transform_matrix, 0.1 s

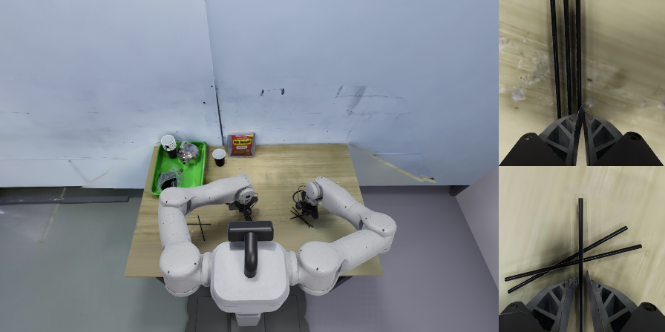R 375 -290 17, -3 9 -100, 95 32 0, 14. L 391 19 14, 0 0 -100, -35 94 0, 3. Camera -195 12 1309, 56 -2 -83, -1 -100 1
right matrix: -0.323 0.946 -0.029 0.375 0.942 0.325 0.086 -0.290 0.091 0.001 -0.996 0.017; gripper: 0.014
left matrix: -0.937 -0.348 0.003 0.391 -0.348 0.937 0.000 0.019 -0.003 -0.001 -1.000 0.014; gripper: 0.003

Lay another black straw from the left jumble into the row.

right matrix: -0.324 0.946 -0.028 0.374 0.942 0.325 0.086 -0.289 0.090 0.001 -0.996 0.016; gripper: 0.008
left matrix: -0.938 -0.348 0.003 0.391 -0.348 0.938 0.001 0.020 -0.004 0.000 -1.000 0.013; gripper: 0.018
